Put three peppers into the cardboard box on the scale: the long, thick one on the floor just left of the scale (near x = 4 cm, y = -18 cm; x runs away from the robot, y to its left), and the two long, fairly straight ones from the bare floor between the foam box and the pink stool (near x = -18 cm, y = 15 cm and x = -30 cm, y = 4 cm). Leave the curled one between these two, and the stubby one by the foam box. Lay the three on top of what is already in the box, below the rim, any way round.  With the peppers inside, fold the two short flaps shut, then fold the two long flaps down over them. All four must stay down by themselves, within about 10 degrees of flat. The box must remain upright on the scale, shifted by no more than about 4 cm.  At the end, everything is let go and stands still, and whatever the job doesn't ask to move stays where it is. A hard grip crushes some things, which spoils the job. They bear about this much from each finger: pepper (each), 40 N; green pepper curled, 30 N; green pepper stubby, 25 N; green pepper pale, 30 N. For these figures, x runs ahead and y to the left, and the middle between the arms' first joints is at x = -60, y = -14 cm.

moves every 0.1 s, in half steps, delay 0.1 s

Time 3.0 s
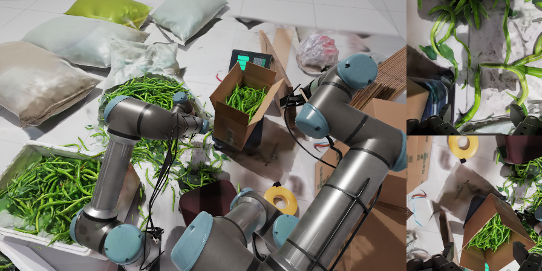C555 R579652385498588548400501494088 L494791454533594495407533517088

L508526496
L504512498
L502506498
hold
hold
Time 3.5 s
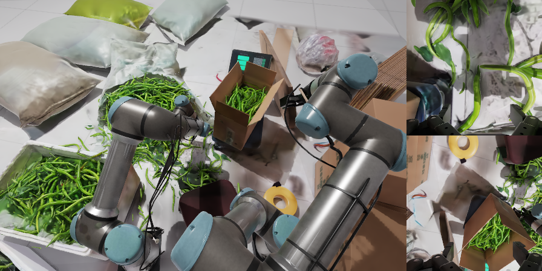C555 R579652385498588548400501494088 L495796453533594494408534517088

hold
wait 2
L504508500500500500460
L508518500500498500460
L512526501500498500460
L514532503
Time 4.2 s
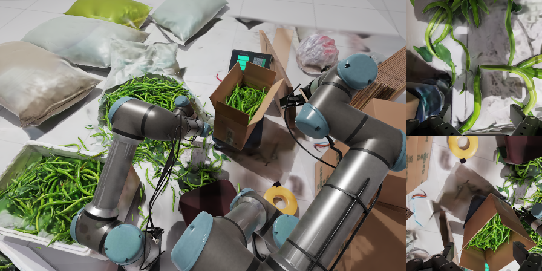C555 R579652385498588548400501494088 L496797453533594494408534518080

L516534503500500500460
L516536503500500500467
L516536501500500500479
L516536501500500500479
L514538501500500500492
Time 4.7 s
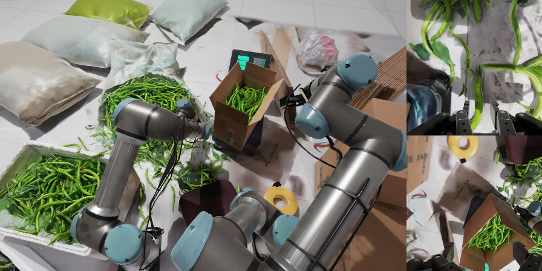C555 R579652385498588548400501494088 L498802453534594494408534517030

L514538499
L512532501
L510526501
L506516500
L504510500
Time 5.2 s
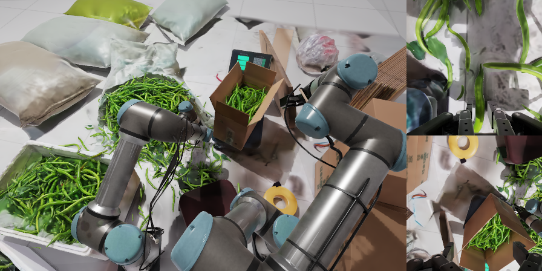C555 R579652385498588548400501494088 L500807453534594494408534518026

L502506500500498500474
L502504500500498500474
L500502500500498500474
hold
L500502500500500500487
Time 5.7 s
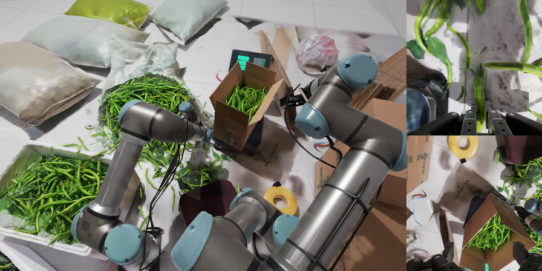C555 R579652385498588548400501494088 L500808453534594494408534517013

L500502500500500500489
L490496501500500500489
L482490505500500500489
L482490505
L478480507
L480470507
L482462507
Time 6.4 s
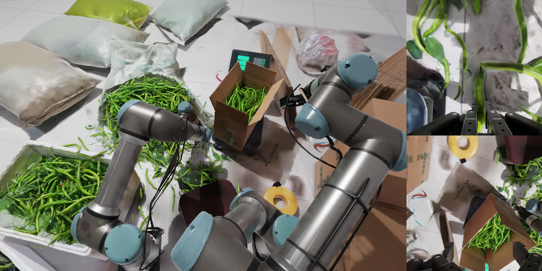C555 R579652385498588548400501494088 L499808453534594494408534517012

L482456505
L482452505
L482452505
L482450505
L480452505
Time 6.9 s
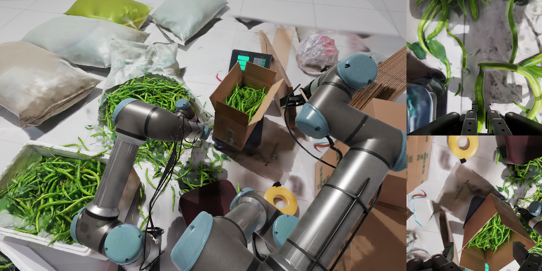C555 R579652385498588548400501494088 L496802454534594494407534517012

L484462505
L490472503
L494482504
L496488502
L498492502
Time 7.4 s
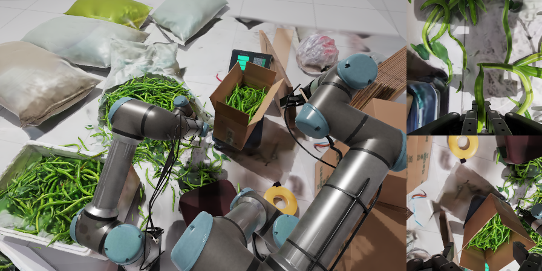C555 R579652385498588548400501494088 L494797455534594494407534517012

L498492502
L498494502
L498496500
L500498500
hold
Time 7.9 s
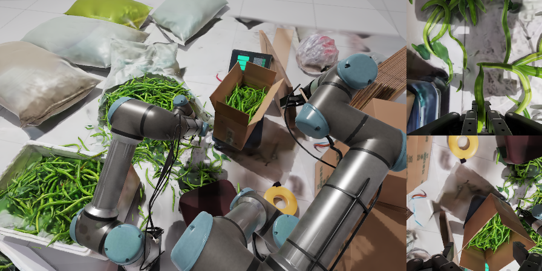C555 R579652385498588548400501494088 L494796455534594494408534517012

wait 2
L505470514502500500490
L517388551510496501490
L531264594522490499490
L527278588522490499490
L534166606532484498490
L524236577526488499490
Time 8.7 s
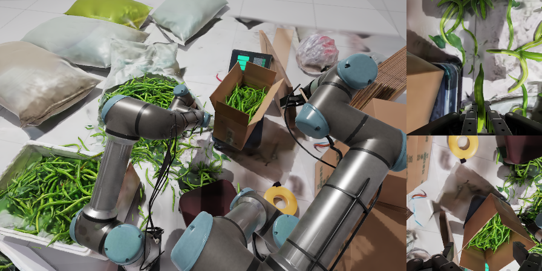C555 R579652385498588548400501494088 L496777463534594501407533516012

L517298555518490499490
L515210553526486497490
L510270539520490497490
L504154534530484496490
L501222522524488495490
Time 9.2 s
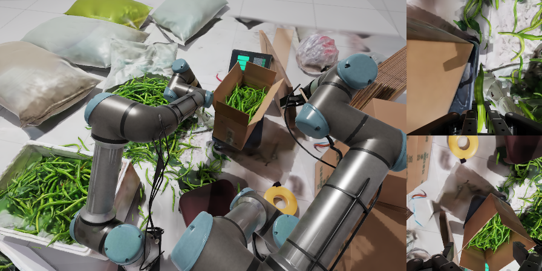C555 R579652385498588548400501494088 L499737473534593515407532515012

L499288512518490497490
L492234498522486495490
L492298494518490495490
L485248483522488495490
L483274477520488495490
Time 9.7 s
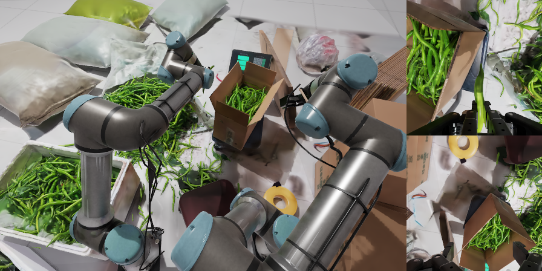C555 R579652385498588548400501494088 L498699475535589528406533512012

L487328481514492497490
L491386485510494497490
L496436492506496498490
L498468496
L500484498
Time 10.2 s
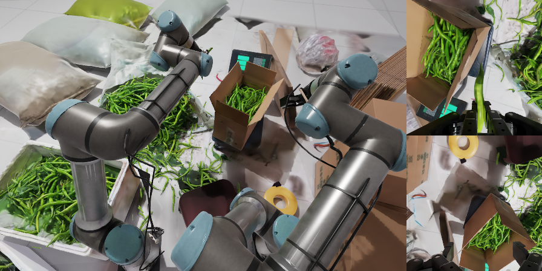C555 R579652385498588548400501494088 L496675472535587535407534511012

L502492500
L502496500
hold
hold
hold
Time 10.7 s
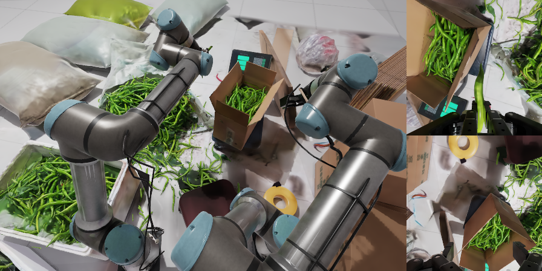C555 R579652385498588548400501494088 L497673472535586536407534511012

hold
L526524505494502502490
L589584513484508505490
L678668514469514512490
L666658511471514512490
L727722496463518520490
L675676492473514517490
L712726472467518522490
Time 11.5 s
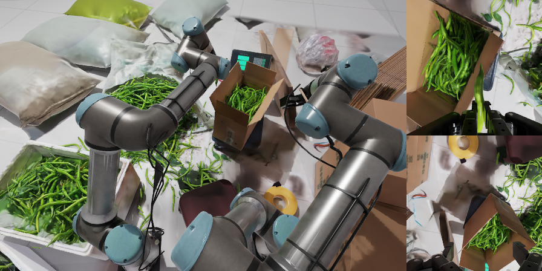C555 R579652385498588548400501494088 L518693474532592523405530512012

L660676473475514517490
L675700455473516519490
L649676452477514517490
L610634460481510513490
L570590472487506509490
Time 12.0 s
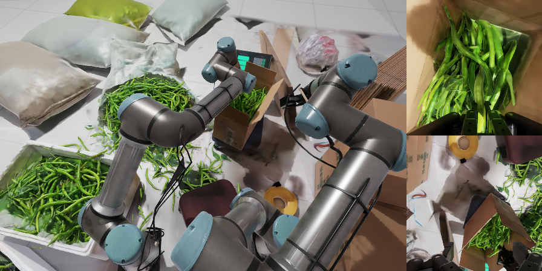C555 R579652385498588548400501494088 L544721469525597508404523516012

L537552484494504506490
L517528491
L508516496
L502510498
L500506500
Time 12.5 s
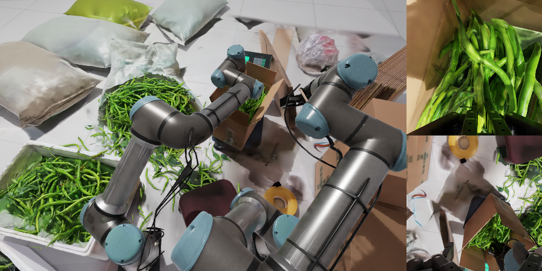C555 R579652385498588548400501494088 L551729466522597504404521518012

L500504500
hold
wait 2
L498508500
L498516500
L500516500
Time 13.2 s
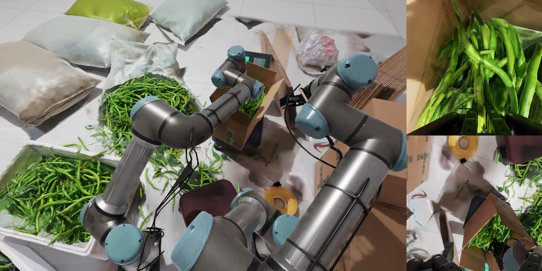C555 R579652385498588548400501494088 L551730466522598503404521518012

L500518500500498500514
L500516500500498500513
L500510500500498500513
L500502500498500500513
L500488500
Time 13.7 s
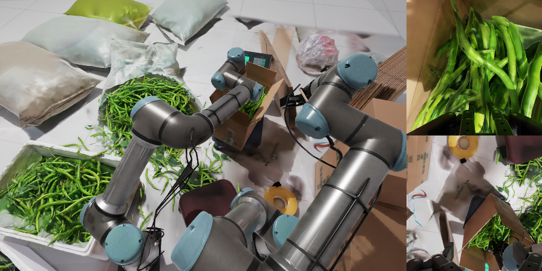C555 R579652385498588548400501494088 L551732466522598504404521517023

L500476500
L500464500
L498456500
L498452500
L498446502
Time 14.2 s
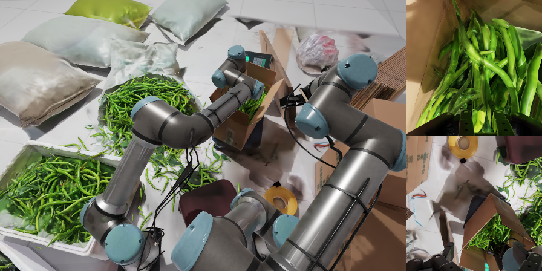C555 R579652385498588548400501494088 L551730466521598502404521518025

L498456502
L498468502
L498478502
L498486502
L498490502
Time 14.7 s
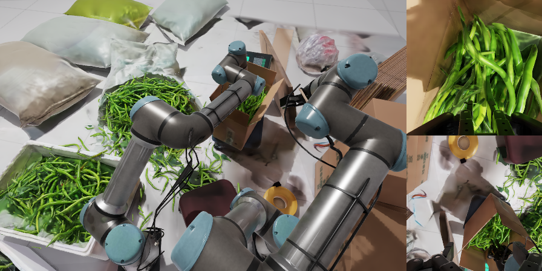C555 R579652385498588548400501494088 L551725466521598502404521518025

L498492500
L498496500
hold
hold
hold
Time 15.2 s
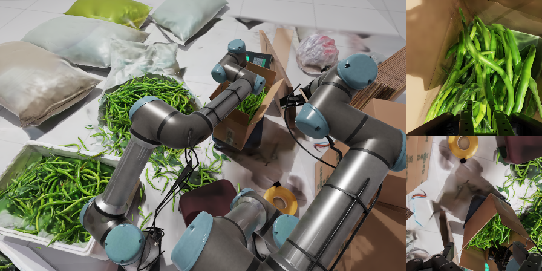C555 R579652385498588548400501494088 L551723466522598503404521518025

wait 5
L488488497502500502500
L449456489506502504500
L389412474510504509500
L320368452513506513500
L340386457511506513500
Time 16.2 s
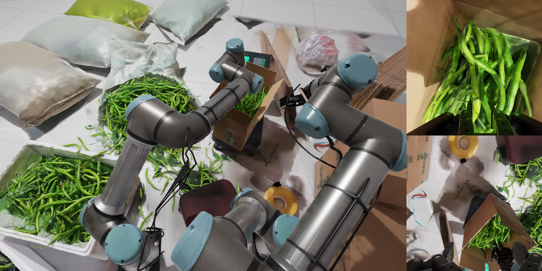C555 R579652385498588548400501494088 L546719465520598504404519518025

L295368431513508515500
L263364405515510519500
L302392417511508517500
L277392394513508519500
L274406380511508519500
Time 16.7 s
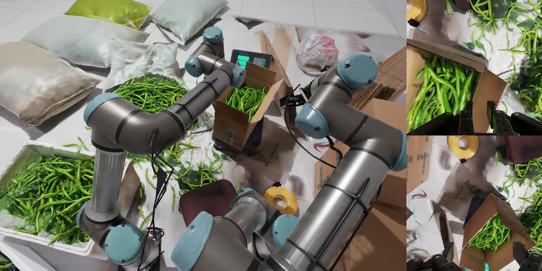C555 R579652385498588548400501494088 L515699455513599511403510523025

L321430402509506515500
L331442401507506514500
L368460419505506512500
L407474441504504508500
L442484463504502506500
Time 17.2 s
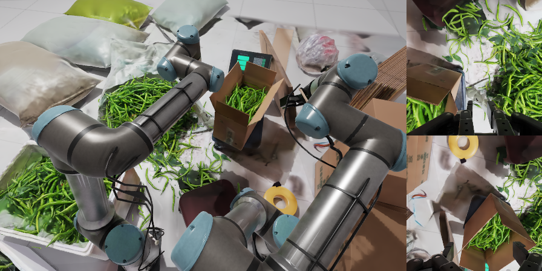C555 R579652385498588548400501494088 L489689440506599515404501527025

L469492478
L485496489
L492498496
L496498498
hold
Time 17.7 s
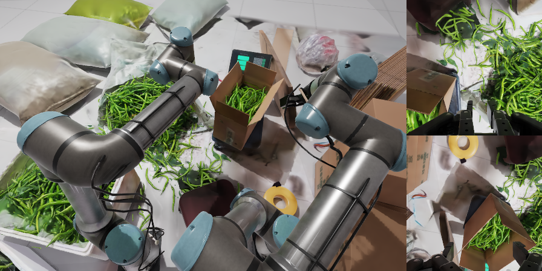C555 R579652385498588548400501494088 L483687436504599516404499527025

hold
L462484500502496498500
L364442491512486495500
L236392464525472489500
L254400465523474491500
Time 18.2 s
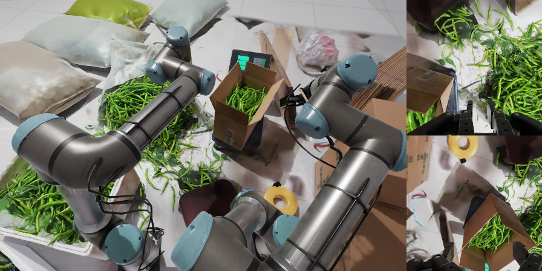C555 R579652385498588548400501494088 L477684436504598518403499525025

L305422467518480493500
L250404428526472493500
L307428439520478495500
L236404389530468498500
L295426407524474497500
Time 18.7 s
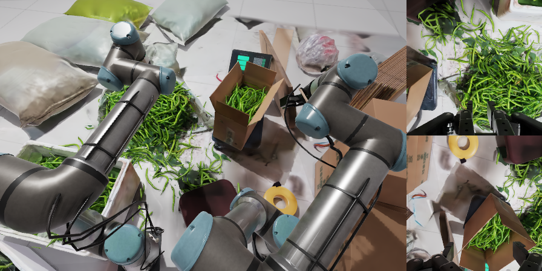C555 R579652385498588548400501494088 L441670429504595531401501512025

L272420375528470500500
L333444403522476501500
L357452408520480501500
L405470437512486501500
L440482459508490500500
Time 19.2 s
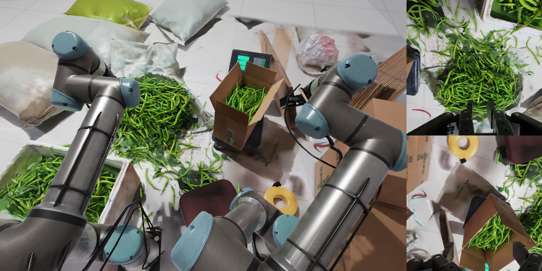C555 R579652385498588548400501494088 L411659414500590543400500499025

L469490476504494500500
L485496489
L494498496
hold
hold
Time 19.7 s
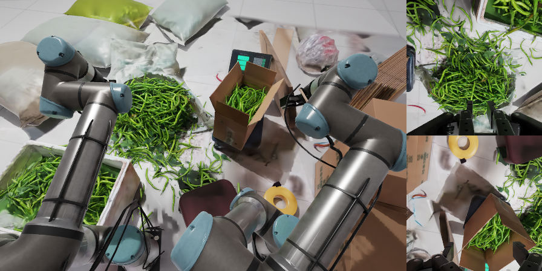C555 R579652385498588548400501494088 L405658410498589545400500496025

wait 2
R496506502498498502500
R483526509492494504500
R463554518482488507500
R436590529467482510500
R404628533455474512500
R374662533443468511500
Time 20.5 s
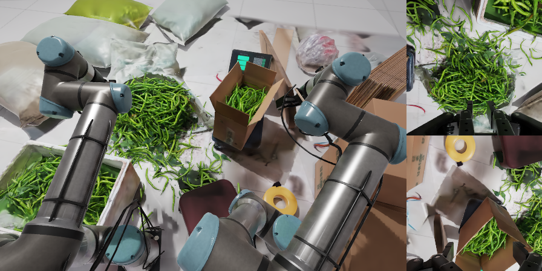C555 R575658387494591542401498490088 L405658410498589545400500495025

R344688524434462506500
R319708508428456498500
R354664498442464495500
R345670480443462489500
R340672461443460481500
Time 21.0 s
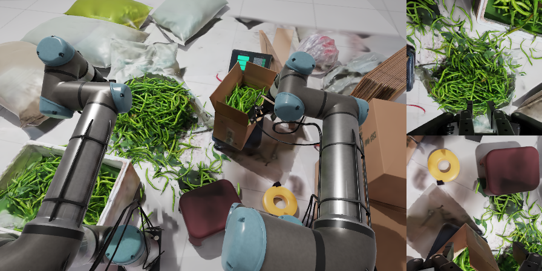C555 R553684390486599509404489474088 L405658410498589545400500495025

R333682443441456475500
R369644449455464478500
R375638439457464474500
R389626434463466474500
R401614435467468474500
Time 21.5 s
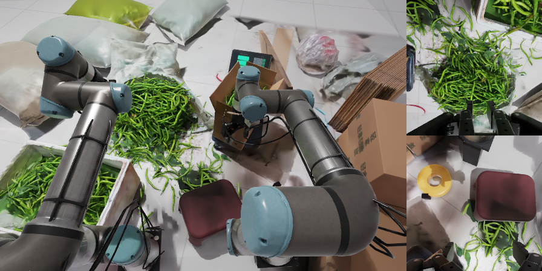C555 R531707384498598481410490458088 L405658410498589545400500495025

R423592442475474479500
R450562459483482485500
R471538474491490489500
R485520485494494494500
R492510492
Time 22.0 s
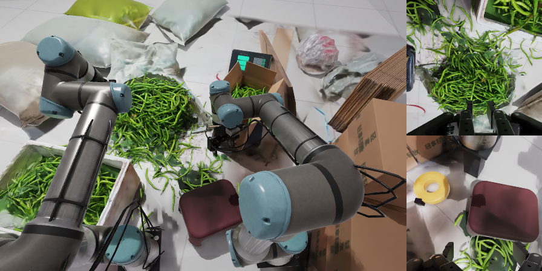C555 R521720377510595470415493448088 L405658410498589545400500495025

R496506496
hold
hold
hold
R496504504502502500500
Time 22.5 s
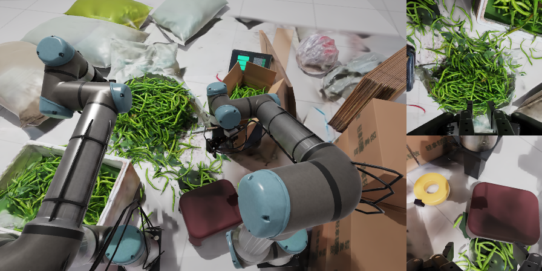C555 R520721376512594469415493448088 L405658410498589545400500495025

R483518511504504498500
R463540522508510496500
R438570531512514495500
R410600537517520491500
R384630538521526491500
R360656532525530489500
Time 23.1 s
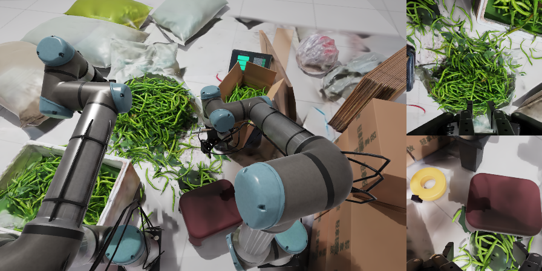C555 R513728379513595472412498452088 L405658410498589545400500495025

R341676519529534492500
R326692502530538494500
R364652495522530495500
R361658480522532497500
R358664462522532499500
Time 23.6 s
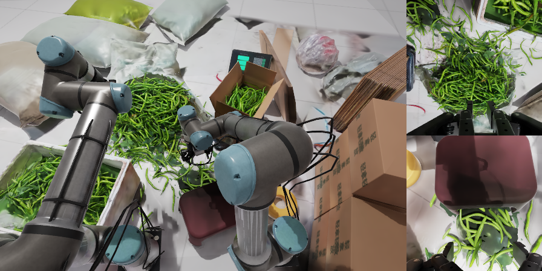C555 R490753383514598483406508468088 L405658410498589545400500495025

R351678446524536501500
R350686428526536503500
R358682414524536505500
R375668407522534507500
R397646410518530507500
